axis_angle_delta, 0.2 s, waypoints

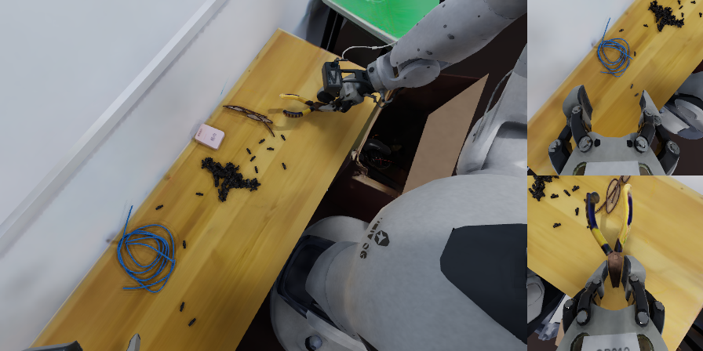R 343 -327 67, 59 39 -70, 55 -83 0, 23. L 406 363 205, 46 -53 -71, -75 -66 0, 87. Camera 247 128 752, 17 -27 -95, -85 -53 0

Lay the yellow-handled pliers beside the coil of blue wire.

right position: 2.3 6.9 0.1; rotation: 0.14 -0.17 0.97 14.4; gripper: 0.0
left position: 0.0 0.0 0.0; rotation: 0.34 0.13 0.93 0.1; gripper: 8.8
